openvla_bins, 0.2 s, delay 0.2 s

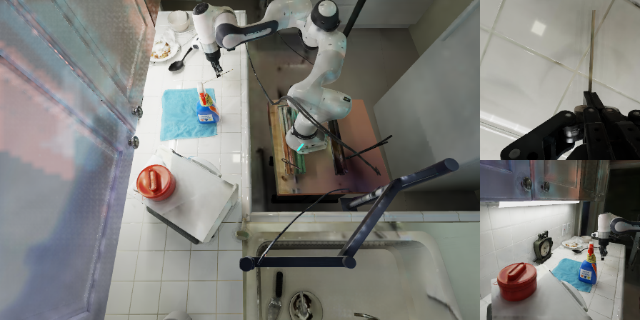R -117 -458 1188, 11 41 91, 46 79 -41, 2. Camera 990, 0 -37 -93

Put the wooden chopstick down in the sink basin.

155 163 114 125 131 120 0
